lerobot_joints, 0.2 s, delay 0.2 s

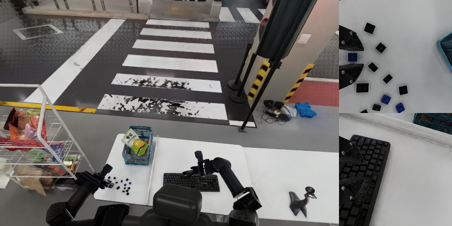R joints -39 -30 38 -76 -87 70 -15, 449 -77 96, 11 54 -83, 27 -82 -50, 23. L joints -1 64 -21 -85 32 38 -30, 370 489 25, 29 -18 -94, -52 -85 0, 23. Camera -101 31 1332, 69 3 -72, 6 -100 2
{"right_j1.pos": -38.5, "right_j2.pos": -29.5, "right_j3.pos": 38.5, "right_j4.pos": -76.4, "right_j5.pos": -87.0, "right_j6.pos": 69.9, "right_j7.pos": -15.5, "right_grip.pos": 24, "left_j1.pos": -1.4, "left_j2.pos": 63.9, "left_j3.pos": -21.2, "left_j4.pos": -84.6, "left_j5.pos": 31.8, "left_j6.pos": 38.5, "left_j7.pos": -30.5, "left_grip.pos": 24}

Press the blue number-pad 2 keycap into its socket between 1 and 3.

{"right_j1.pos": -38.5, "right_j2.pos": -29.5, "right_j3.pos": 38.5, "right_j4.pos": -76.4, "right_j5.pos": -87.0, "right_j6.pos": 69.9, "right_j7.pos": -15.5, "right_grip.pos": 25, "left_j1.pos": -1.9, "left_j2.pos": 63.3, "left_j3.pos": -21.7, "left_j4.pos": -83.6, "left_j5.pos": 31.2, "left_j6.pos": 38.0, "left_j7.pos": -30.6, "left_grip.pos": 24}
